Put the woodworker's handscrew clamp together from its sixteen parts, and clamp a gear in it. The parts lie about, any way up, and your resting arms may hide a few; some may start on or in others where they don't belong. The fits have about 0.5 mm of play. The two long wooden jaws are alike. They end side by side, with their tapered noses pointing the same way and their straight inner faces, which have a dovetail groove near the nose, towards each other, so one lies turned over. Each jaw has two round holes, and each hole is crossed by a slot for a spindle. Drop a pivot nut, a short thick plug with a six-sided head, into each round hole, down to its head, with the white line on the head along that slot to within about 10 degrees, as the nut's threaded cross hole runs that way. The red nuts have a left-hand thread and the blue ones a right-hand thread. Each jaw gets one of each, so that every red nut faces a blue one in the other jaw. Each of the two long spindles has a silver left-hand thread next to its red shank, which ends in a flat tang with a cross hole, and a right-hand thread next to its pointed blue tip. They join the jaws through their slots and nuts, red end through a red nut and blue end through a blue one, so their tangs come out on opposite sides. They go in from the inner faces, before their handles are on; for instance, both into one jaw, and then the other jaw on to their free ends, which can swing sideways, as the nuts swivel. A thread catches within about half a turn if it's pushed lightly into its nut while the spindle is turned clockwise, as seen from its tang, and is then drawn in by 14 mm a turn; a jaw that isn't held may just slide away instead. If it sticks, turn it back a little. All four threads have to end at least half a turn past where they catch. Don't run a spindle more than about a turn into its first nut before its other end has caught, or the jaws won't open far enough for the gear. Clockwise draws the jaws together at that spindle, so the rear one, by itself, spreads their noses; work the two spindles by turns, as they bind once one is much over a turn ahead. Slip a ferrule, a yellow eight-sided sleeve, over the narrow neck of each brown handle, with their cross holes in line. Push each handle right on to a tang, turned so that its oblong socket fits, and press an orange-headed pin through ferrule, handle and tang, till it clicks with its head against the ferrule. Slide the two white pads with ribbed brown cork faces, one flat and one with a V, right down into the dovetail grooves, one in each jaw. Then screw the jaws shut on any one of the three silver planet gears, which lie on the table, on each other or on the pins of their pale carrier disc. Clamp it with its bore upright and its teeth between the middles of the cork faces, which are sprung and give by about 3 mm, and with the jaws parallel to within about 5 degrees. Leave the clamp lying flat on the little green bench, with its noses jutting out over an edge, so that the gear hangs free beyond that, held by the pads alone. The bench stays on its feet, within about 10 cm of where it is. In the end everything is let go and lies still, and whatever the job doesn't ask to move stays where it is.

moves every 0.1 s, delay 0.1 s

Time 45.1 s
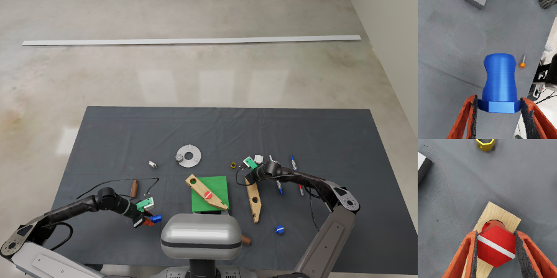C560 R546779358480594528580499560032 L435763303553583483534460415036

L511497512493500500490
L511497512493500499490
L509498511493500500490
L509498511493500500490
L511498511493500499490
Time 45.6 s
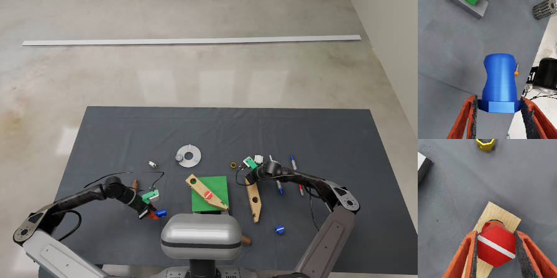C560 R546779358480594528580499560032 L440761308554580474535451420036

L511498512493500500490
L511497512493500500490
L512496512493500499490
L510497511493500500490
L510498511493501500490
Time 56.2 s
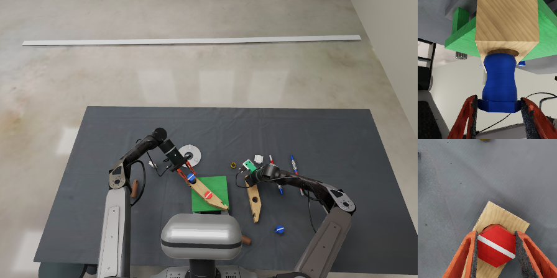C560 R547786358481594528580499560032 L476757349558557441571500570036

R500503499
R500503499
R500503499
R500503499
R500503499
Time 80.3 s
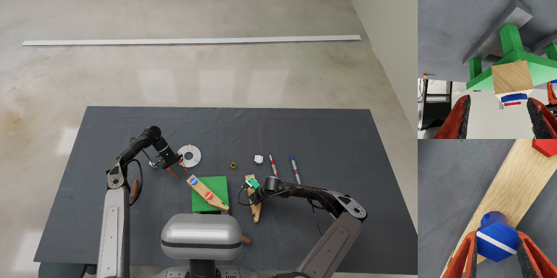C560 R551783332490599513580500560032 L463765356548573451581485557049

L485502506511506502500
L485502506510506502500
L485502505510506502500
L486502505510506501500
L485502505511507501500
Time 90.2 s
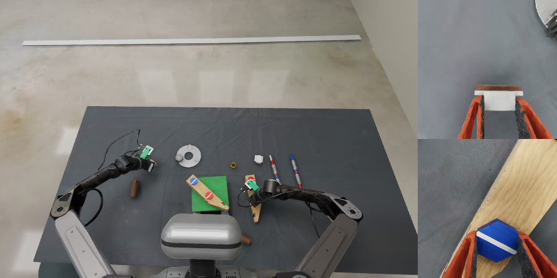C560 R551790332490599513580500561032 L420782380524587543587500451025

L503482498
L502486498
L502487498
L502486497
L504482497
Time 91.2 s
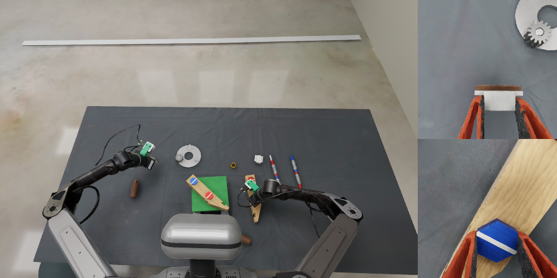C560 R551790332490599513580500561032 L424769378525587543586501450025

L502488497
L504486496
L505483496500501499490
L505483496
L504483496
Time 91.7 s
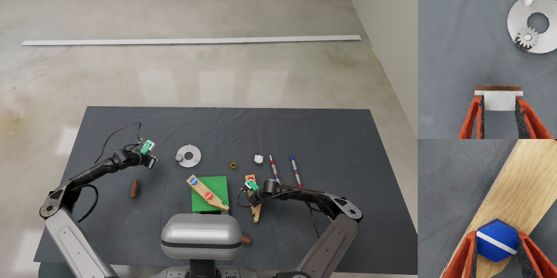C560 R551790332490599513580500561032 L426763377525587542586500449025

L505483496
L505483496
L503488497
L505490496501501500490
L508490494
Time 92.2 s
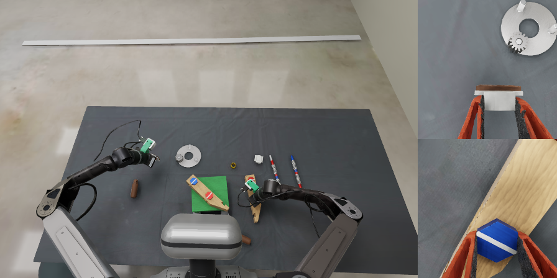C560 R551790332490599513580500561032 L429757375526587542586500449025

L510488493
L511487494
L511488494501502500490
L511488494
L512488493
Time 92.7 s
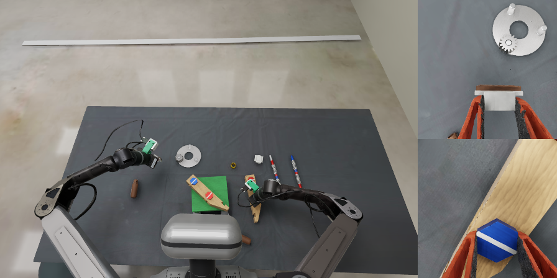C560 R551790332490599513580500561032 L432753372526587542585500448025

L510490495
L512493495
L513495493500502500490
L516495492
L516494492
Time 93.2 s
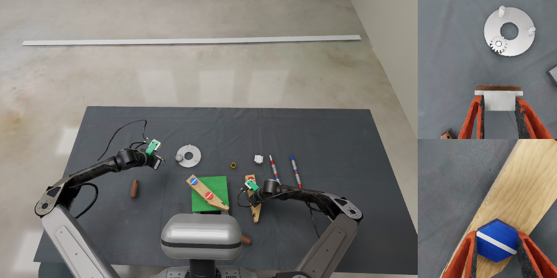C560 R551790332490599513580500561032 L437750370527587542585499447025

L516495491
L515494492501502500490
L515495492
L510495495
L511497494501502500490
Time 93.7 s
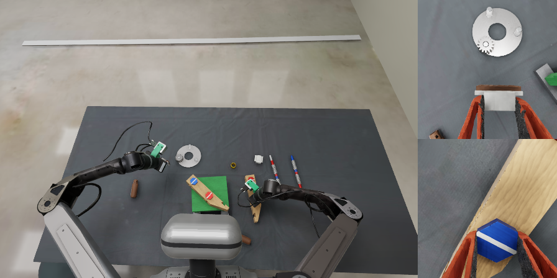C560 R551790332490599513580500561032 L443749366527587541584499446025

L512498493
L515498491500502500490
L516499491
L515499491
L515499490501502500490
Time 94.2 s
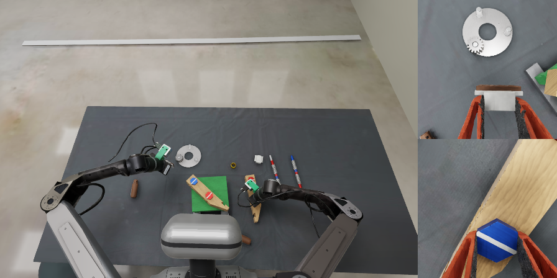C560 R551790332490599513580500561032 L449749363528587541583499445025

L515499490
L512500492
L512499493500502500490
L513499492
L515499490500502500490
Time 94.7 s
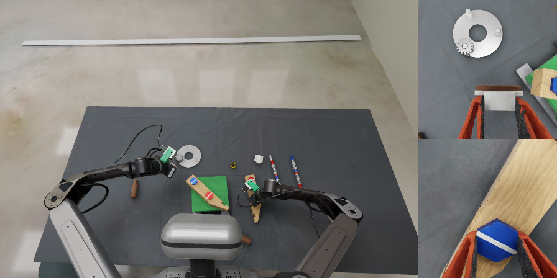C560 R551790332490599513580500561032 L454749360529587541583499444025

L516499490
L516499490
L515499490501502500490
L516499490501503500490
L511500493
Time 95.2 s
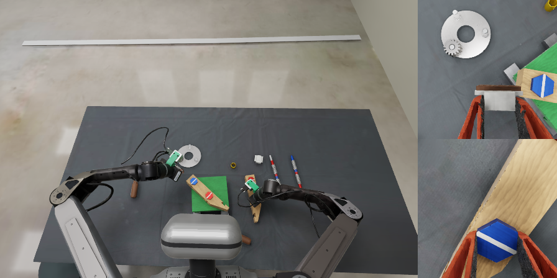C560 R551790332490599513580500561032 L461748356529587540581499442025

L511500492
L512500491
L515500489500502500490
L516500489
L516500490500502499490
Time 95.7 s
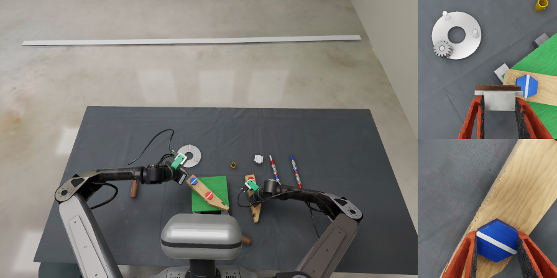C560 R551790332490599513580500561032 L466748352530587540581500441025

L516500490
L515501490500502500490
L511500492
L511500491
L512500491500501500490
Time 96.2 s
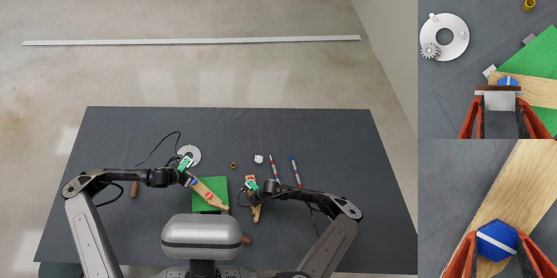C560 R551790332490599513580500561032 L472748349531587539580499440025

L515500489
L516500489500502499490
L515500489
L515500490500502500490
L515500490
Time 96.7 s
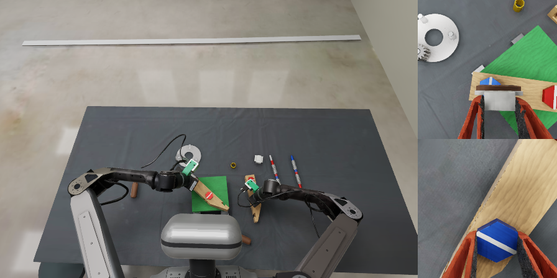C560 R551790332490599513580500561032 L478748345532587539579499439025

L511500492
L511500491501502500490
L512500491
L515500489500502499490
L516500489
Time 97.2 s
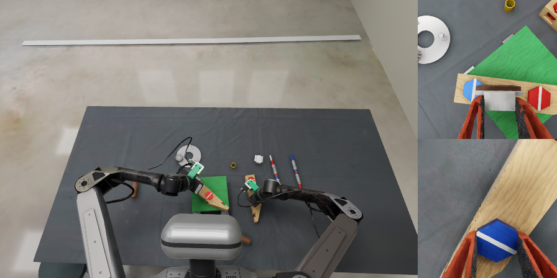C560 R551790332490599513580500561032 L484748342532587539578499438025

L515500489500502500490
L515500489
L515500489500502500490
L511500491
L511500491500502499490
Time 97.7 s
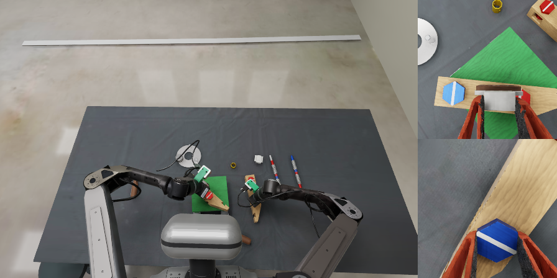C560 R551790332490599513580500561032 L490749338532587538577499436025

L512501491
L514502490
L515502490500502500490
L515502490
L515501491500502500490
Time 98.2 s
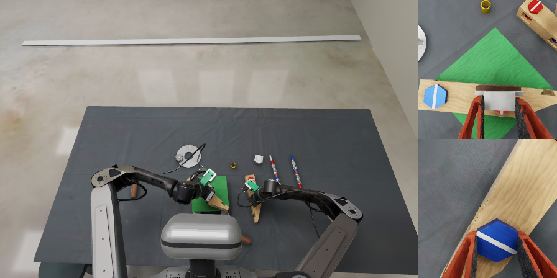C560 R551790332490599513580500561032 L496749335533587537576499435025

L515502491
L514503491
L513504491
L512503492500501499490
L511503493
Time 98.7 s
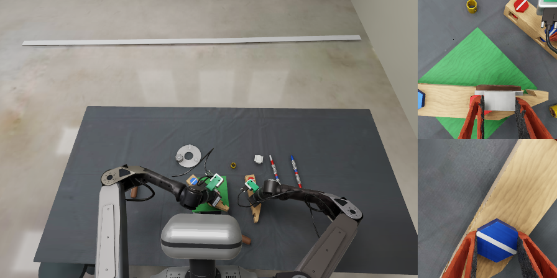C560 R551790332490599513580500561032 L502750330534587536574499433025

L510503494
L509503495
L508503495
L507503496
L507502496
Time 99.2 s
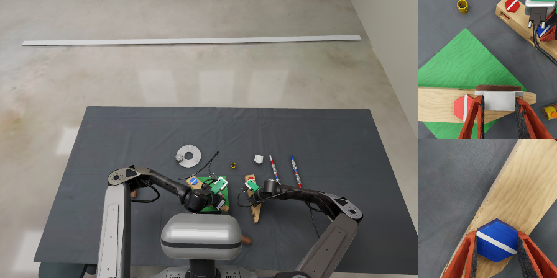C560 R551790332490599513580500561032 L506752327535587536573498432025

L506501497
L505501497
L504502498
L504502498
L504502498500500500490
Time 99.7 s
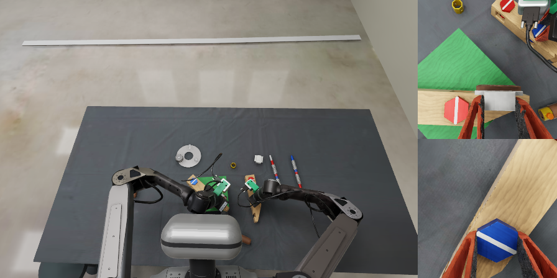C560 R551790332490599513580500561032 L509753326535587536573498432025

L504501498
L503501498
L503501498
L503502498
L503501499
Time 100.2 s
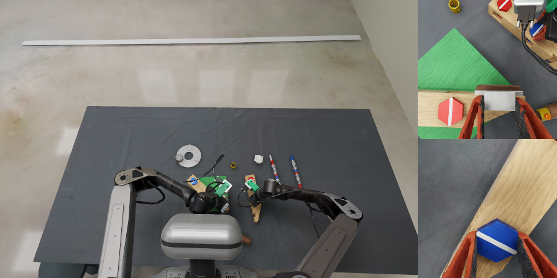C560 R551790332490599513580500561032 L510753325535587535573499432025

L502501499
L502501499
L502501498
L502501498
L502501499
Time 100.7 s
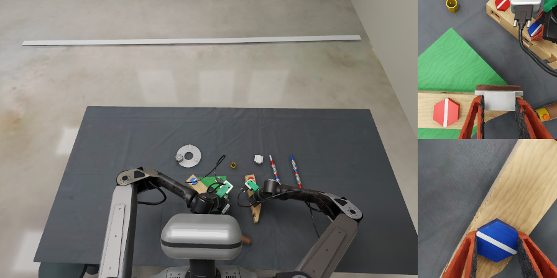C560 R551790332490599513580500561032 L511754324535587535573498432025

L502501499
L502501499
L503501499
L503501499500500499490
hold
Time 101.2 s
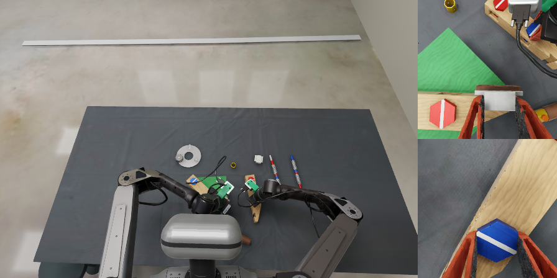C560 R551790332490599513580500561032 L512755324535587535573498432025

hold
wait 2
R500500500500500501514 L499502497501501500490
R500500499500500501514 L499505494
R500500499500500500512 L499506493501501501490
R502500499 L499506494501502501490
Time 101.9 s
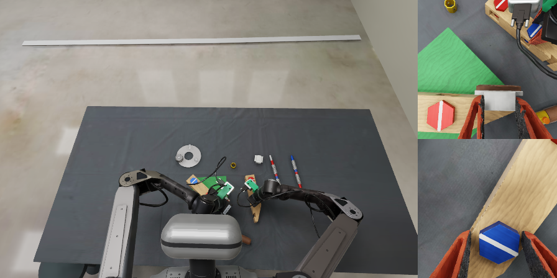C560 R550790333489598513580501561044 L512756324535586537574499432025

R502494499 L500504495
R504488498 L500503495501502501490
R504484498 L500502496
R505483499 L501502495
R504488499 L501501496
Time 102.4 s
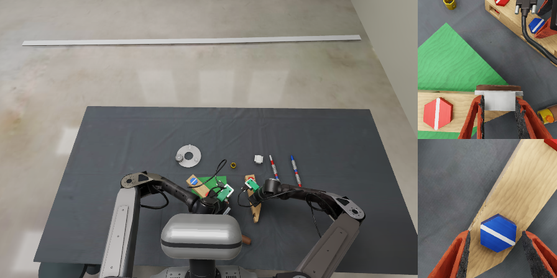C560 R551786332489599513579501561045 L512758323534586537573501431025

R504490505501501500507 L500500497
R504491508501502500507 L500499497
R504489512502503500500 L500499498
R504489513502503500500
R504488513502503500500
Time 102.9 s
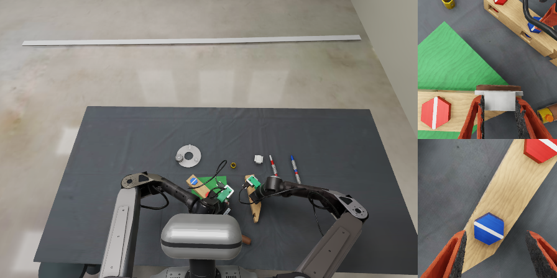C560 R552782335489598515580500560051 L512759322534586537572501431025

R504488512502503500500
R503492509501503500500
R503494510501503501500
R502495513502503501500
R501494515502503501500
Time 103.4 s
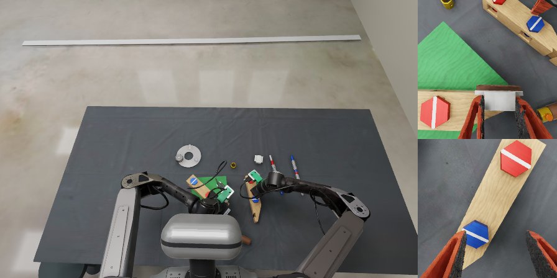C560 R553778340489598518582499557051 L512758322535586537572501431025

R501494515502503501500
R499495512502502501500
R499496511506507501500
R500497512510511502500
R500499511511511503500
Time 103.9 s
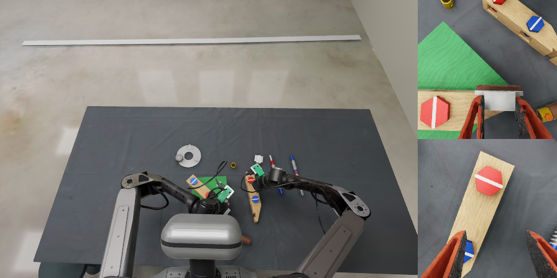C560 R554776348491596527588495547051 L512758322535586537572501431025

R502500510511513503500
R503501510511513503500
R502502510510512503500
R503503510510513502500
R503503511510513502500
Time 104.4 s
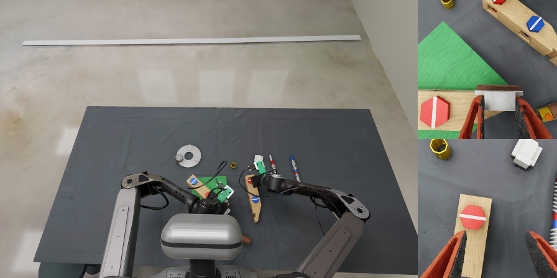C560 R555774356494587549597493524051 L512758322535586537572501431025

R500505510510512503500
R498505509510512503500
R499507508510512502500
R499508509510512502500
R497508504505507502500
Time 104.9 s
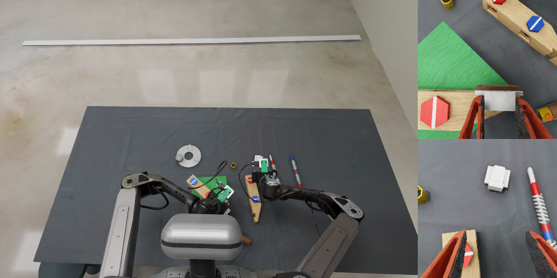C560 R558774363505575566600495498051 L512758322535586537572501431025

R497509504502503501500
R499508510503504501500
R499509512504505501500
R497508507502503501500
R497510505501501500500
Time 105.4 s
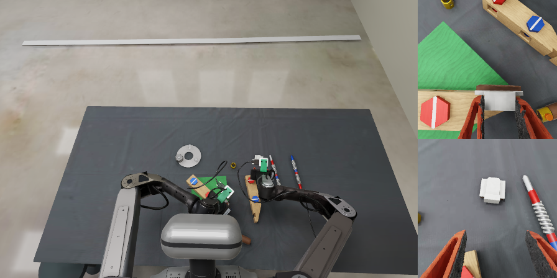C560 R558777367510570571599497489051 L512758322535586537572501431025

R499510508501502500500
R499512508501502501500
R497510507501502501500
R498510506501502501500
R497509506
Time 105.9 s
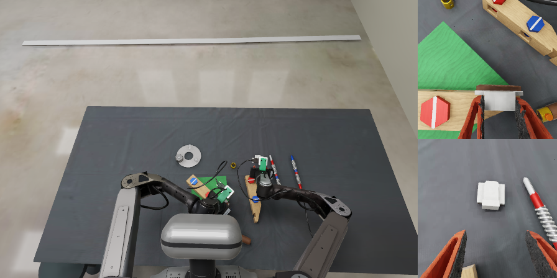C560 R559781371513568572599497485051 L512758322535586537572501431025

R498509505501501501500
R498507504
R498507503501501501500
R498506503
R498506503
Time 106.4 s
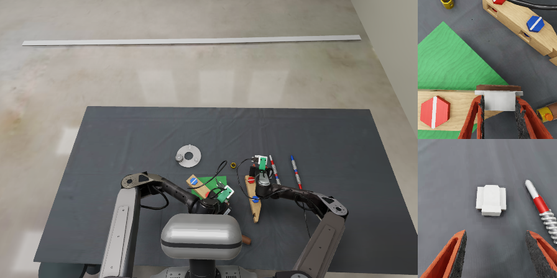C560 R559784374514566574599498483051 L512758322535586537572501431025

R498506503500501500500
R498505502
R497505501501501501500
R498505502
R498505501
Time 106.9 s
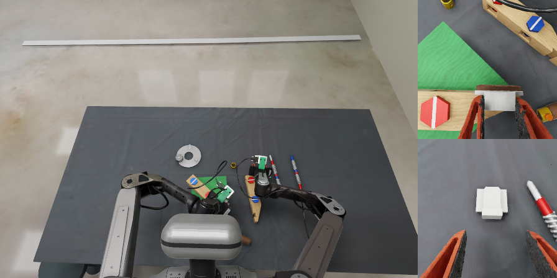C560 R559786376515565574598499481051 L512758322535586537572501431025

R498504501
R497503501
R498503502500501501500
R498503501
R497503501
